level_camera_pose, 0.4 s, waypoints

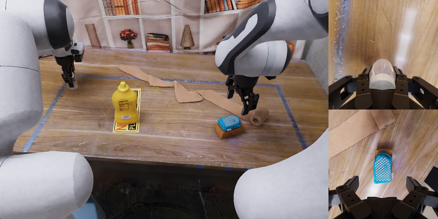R 277 583 623, 0 100 1, 36 0 -93, 85. L -409 694 879, 0 100 0, 10 0 -99, 37. Camera 731, 2 70 71, 100 -3 0
R569646406500600501536500407085 L398673470500600500510500401037

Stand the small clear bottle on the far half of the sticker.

R569646406500600500537500407085 L398668470500600500510500401000
